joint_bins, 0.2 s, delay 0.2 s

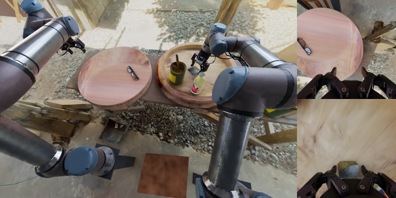R joints 92 -39 59 -102 -79 -126, 751 -136 32, -16 18 -97, -79 -62 1, 87. L joints 108 -73 84 -113 -91 4, 594 670 264, 20 5 -98, -24 97 0, 87. Camera 78 0 764, 43 20 -88, 23 -97 -11

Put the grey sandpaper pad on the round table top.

128 128 128 128 128 128 139 128 128 128 128 128 128 254
